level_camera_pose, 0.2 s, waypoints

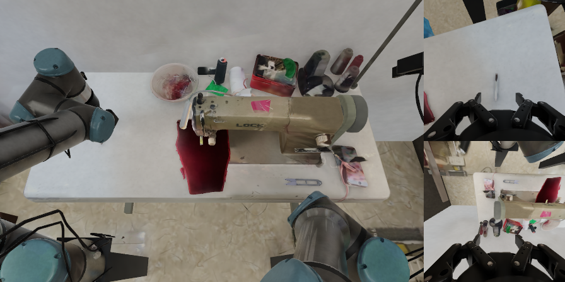R 440 446 375, -2 89 45, -100 -2 -1, 88. L -364 791 437, 0 100 3, -96 -1 28, 87. Camera 853, 1 90 43, 100 -1 0
R610612344498589545400498499088 L409698359500600503404499528087

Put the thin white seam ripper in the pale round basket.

L409703358500600500405500530087
